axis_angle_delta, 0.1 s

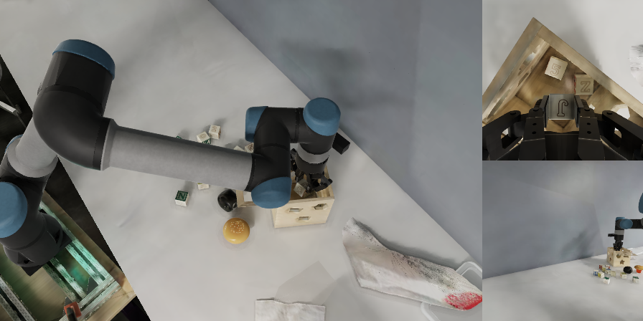R 571 -467 112, 1 0 -100, -8 -100 0, 28. Camera 56 -717 1089, 39 36 -85, 68 -73 0

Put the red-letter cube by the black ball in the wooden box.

position: -0.1 0.1 -2.4; rotation: 0.61 0.78 -0.14 0.4; gripper: 1.2
